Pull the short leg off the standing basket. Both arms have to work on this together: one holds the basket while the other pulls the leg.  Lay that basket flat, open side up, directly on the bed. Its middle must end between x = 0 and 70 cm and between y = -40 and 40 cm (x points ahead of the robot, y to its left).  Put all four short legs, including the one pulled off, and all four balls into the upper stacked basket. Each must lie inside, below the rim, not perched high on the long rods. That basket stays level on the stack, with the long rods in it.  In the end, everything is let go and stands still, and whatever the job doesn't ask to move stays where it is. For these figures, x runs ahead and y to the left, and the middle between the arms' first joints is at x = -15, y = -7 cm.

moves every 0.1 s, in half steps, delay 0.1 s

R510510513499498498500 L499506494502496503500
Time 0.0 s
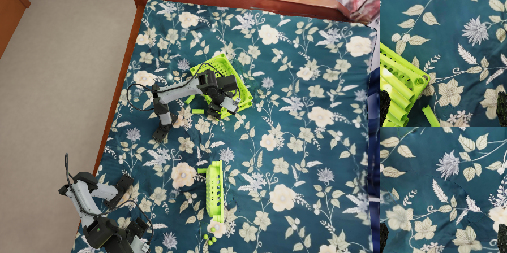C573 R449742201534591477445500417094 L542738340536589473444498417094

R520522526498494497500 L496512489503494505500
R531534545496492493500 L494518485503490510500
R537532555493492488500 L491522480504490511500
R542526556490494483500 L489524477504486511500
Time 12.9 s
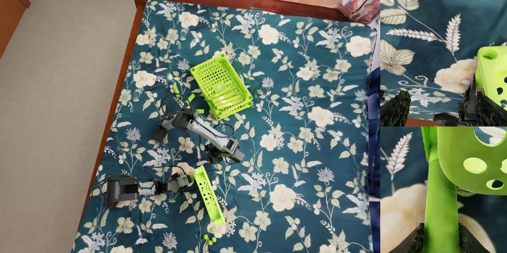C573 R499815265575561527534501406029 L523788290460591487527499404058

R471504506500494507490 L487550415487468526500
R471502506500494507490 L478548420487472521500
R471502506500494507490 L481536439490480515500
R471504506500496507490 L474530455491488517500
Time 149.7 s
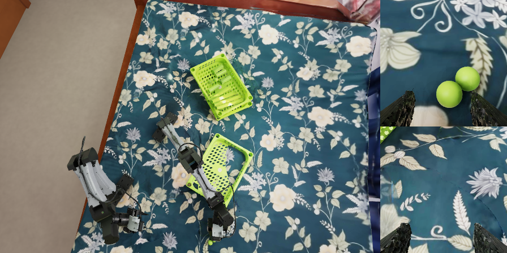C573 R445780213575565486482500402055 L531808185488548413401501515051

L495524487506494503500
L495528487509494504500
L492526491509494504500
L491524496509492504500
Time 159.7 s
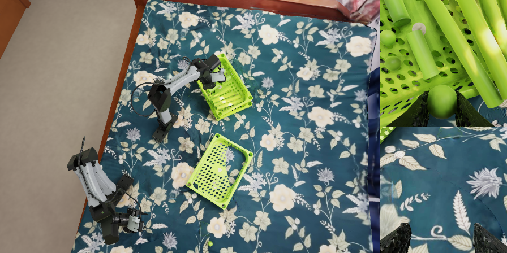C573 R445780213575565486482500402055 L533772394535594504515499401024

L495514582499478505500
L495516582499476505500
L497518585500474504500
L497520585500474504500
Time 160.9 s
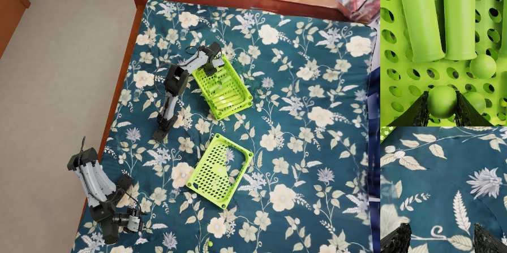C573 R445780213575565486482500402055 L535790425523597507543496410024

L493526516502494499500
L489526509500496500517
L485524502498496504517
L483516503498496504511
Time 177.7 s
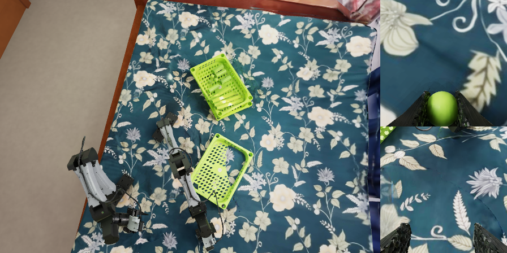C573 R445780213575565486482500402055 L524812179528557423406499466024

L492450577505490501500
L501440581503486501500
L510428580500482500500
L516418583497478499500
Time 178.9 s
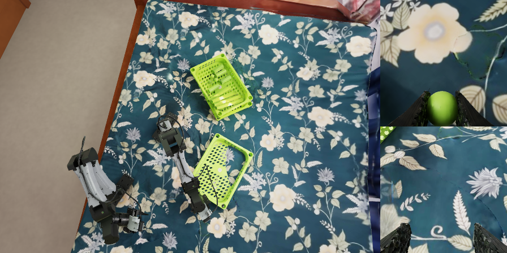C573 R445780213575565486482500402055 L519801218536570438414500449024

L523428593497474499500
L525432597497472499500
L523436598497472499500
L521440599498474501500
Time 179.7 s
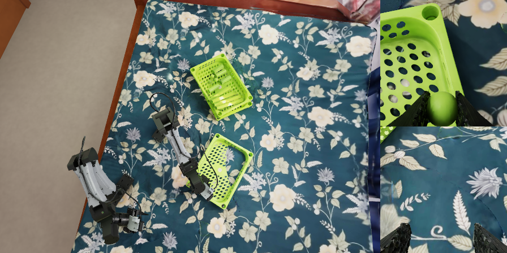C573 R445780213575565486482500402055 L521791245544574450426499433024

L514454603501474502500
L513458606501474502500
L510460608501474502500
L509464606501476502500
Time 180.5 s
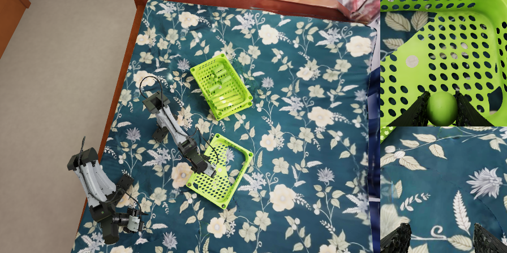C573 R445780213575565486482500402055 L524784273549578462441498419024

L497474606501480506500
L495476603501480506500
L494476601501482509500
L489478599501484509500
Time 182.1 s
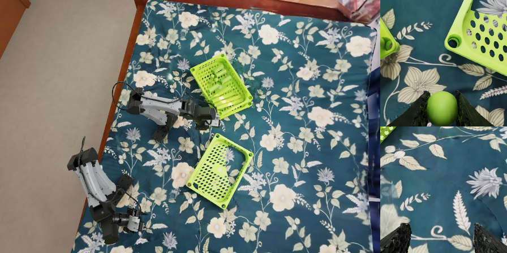C573 R445780213575565486482500402055 L526776334545589490484497401024

L497458574497496499500
L499462573498496501500
L500466572498496501500
L500468572498496501500
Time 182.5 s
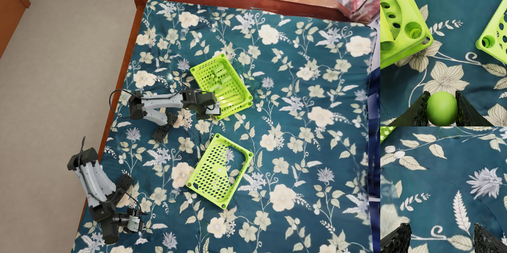C573 R445780213575565486482500402055 L526773349543590494493497400024

L503468572497496499500
L506468573497496499500
L506468573497496499500
L506470573497496499500
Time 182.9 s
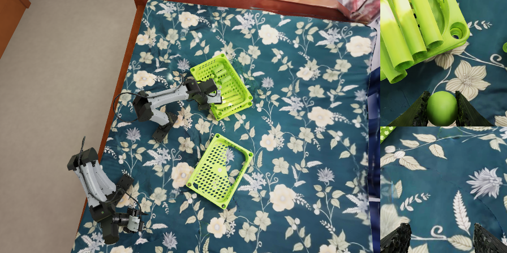C573 R445780213575565486482500402055 L527771363539592497502496400024

L504472574499494498500
L504476574500492500500
L502480575498492501500
L502482575498490501500
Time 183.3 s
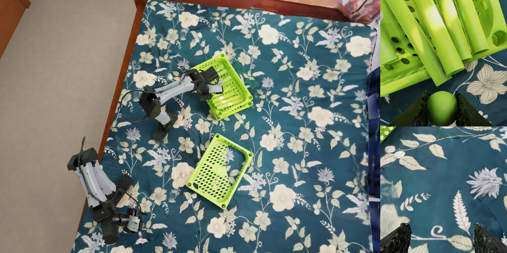C573 R445780213575565486482500402055 L529771377536593500510496401024

L499486577498488501500
L498492575499486503500
L497494578499486503500
L495500577500484504500
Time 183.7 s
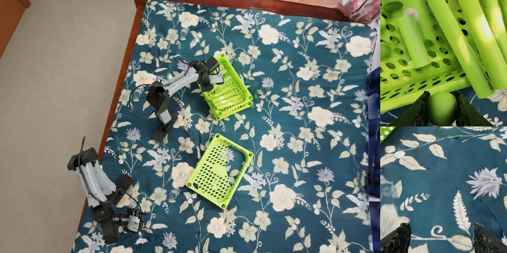C573 R445780213575565486482500402055 L530773391532595502519496402024

L490502582502482503500
L488506582503482505500
L485508585504480507500
L485514585504480507500
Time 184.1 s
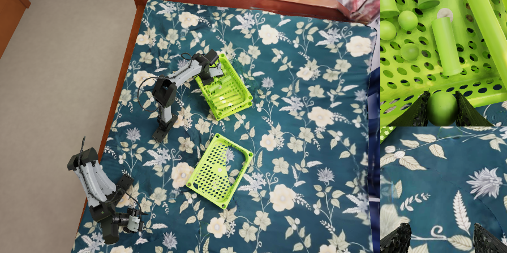C573 R445780213575565486482500402055 L529777403528596503529494404024

L485516585504478507500
L486522583504478507500
L489524583506478506500
L490526571506480503500
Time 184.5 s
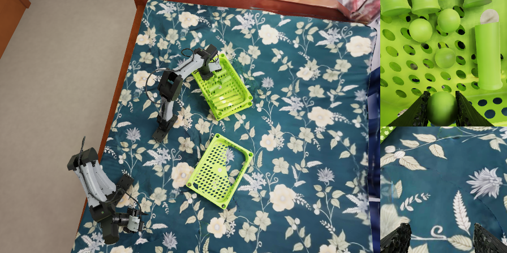C573 R445780213575565486482500402055 L528784414522598503538494408024

L493524560507484500500
L497518541508488498500
L499516533510490497500
L499516526508492498500
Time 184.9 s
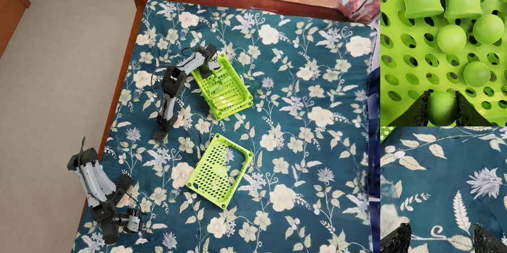C573 R445780213575565486482500402055 L527791421519598504543495410024

L494526517506494499500
L492522510503494501517
L491512508502494499517
L492500510502494499511
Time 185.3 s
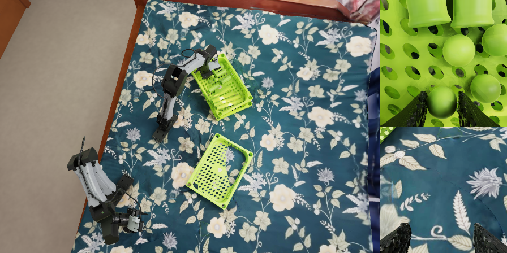C573 R445780213575565486482500402055 L528794422520598506544496410035

L491498508
L488498507
L488498507
L487476505
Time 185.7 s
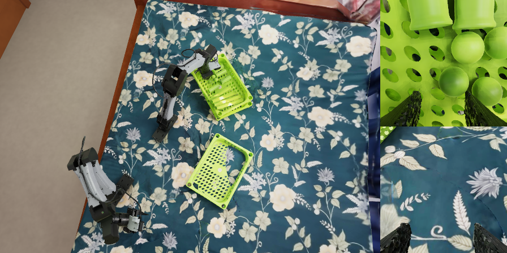C573 R445780213575565486482500402055 L528794423520598506544497410040

L487454505
L485422506
L485392506
L482380501
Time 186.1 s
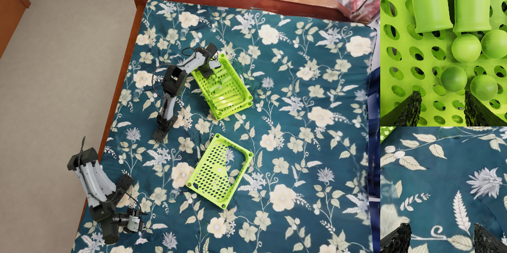C573 R445780213575565486482500402055 L529790424521598507544497410040

L475382494
L471400487498496504511
L469418483496496505511
L469448483494496506506
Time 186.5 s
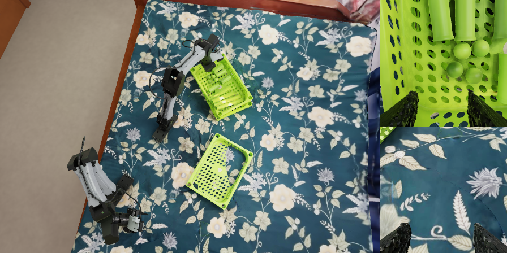C573 R445780213575565486482500402055 L530774425523597510544499410048

L473466486496496505500
L475480489498496504500
L478484494
L481482495
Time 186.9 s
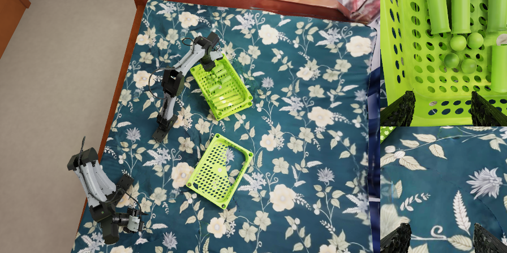C573 R445780213575565486482500402055 L529771424521597508544498410051

L482482497
L482482497
L482482497
L482482497
L482482497
L482482497
L482482497
L482482497
L485482497
L489482497
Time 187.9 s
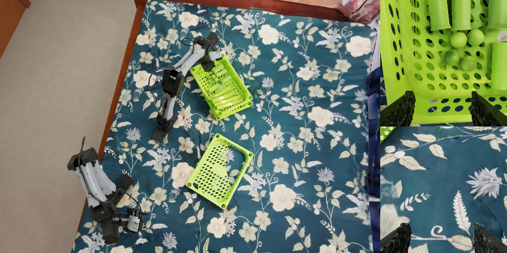C573 R445780213575565486482500402055 L528771424520598507545497411051

L495482499
L497482499
L497482499
L497482499
L497482499
L497482499
L497482499
L497482499
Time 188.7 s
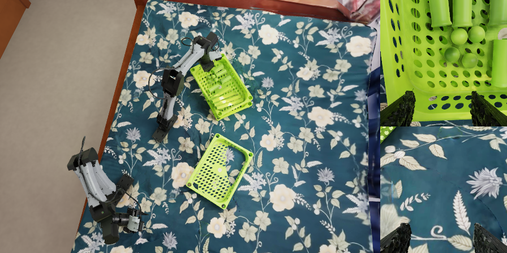C573 R445780213575565486482500402055 L527771423520598506545497411051

L498484501
L498490501
hold
hold
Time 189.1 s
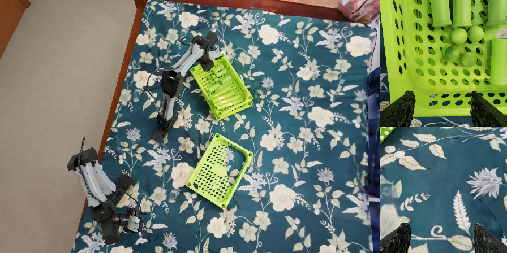C573 R445780213575565486482500402055 L526769423520598508545497411051

hold
hold
hold
hold
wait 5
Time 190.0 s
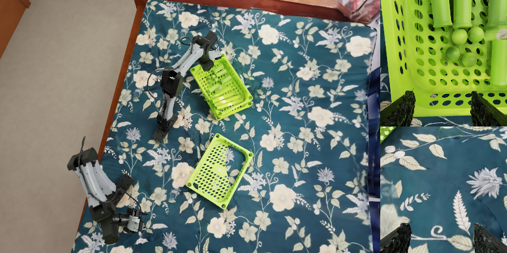C573 R445780213575565486482500402055 L526769423521598508545498411051

hold
hold
hold
hold
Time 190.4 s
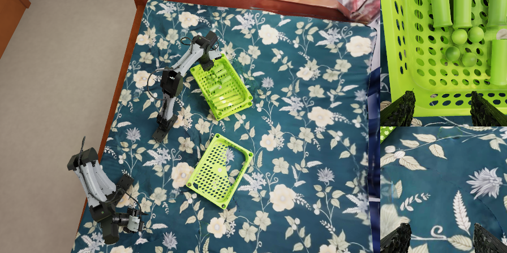C573 R445780213575565486482500402055 L526769423521598508545498411051

done
